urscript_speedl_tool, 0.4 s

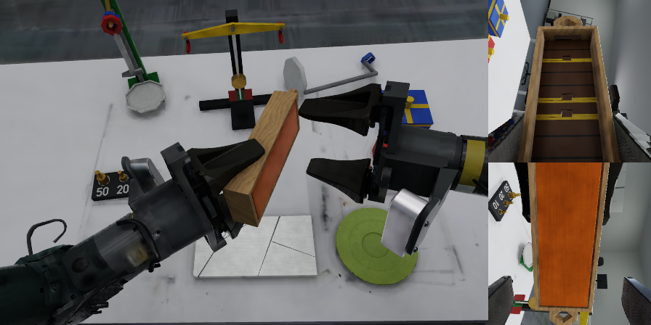R 62 323 222, -92 17 36, -12 -98 16, 84. L -13 329 191, 83 0 55, -11 -98 16, 59. Camera 569, -6 85 52, 100 7 0

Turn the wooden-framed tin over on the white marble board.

speedl(in_tool([0.000, 0.000, 0.000, 0.00, 0.00, 0.00]), a=5) # right
rq_move(33) # right
speedl(in_tool([0.000, 0.000, 0.001, 0.00, 0.00, 0.00]), a=5) # left
rq_move(127) # left
